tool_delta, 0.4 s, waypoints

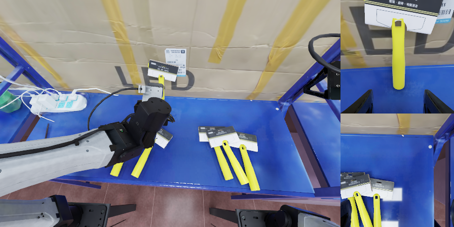R 356 245 212, 1 87 49, 100 0 -2, 98. L -55 409 298, 8 42 91, 99 3 -10, 50. Camera 550, -1 85 52, 100 1 0

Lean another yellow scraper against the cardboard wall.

R500500500 L451484434488455515491
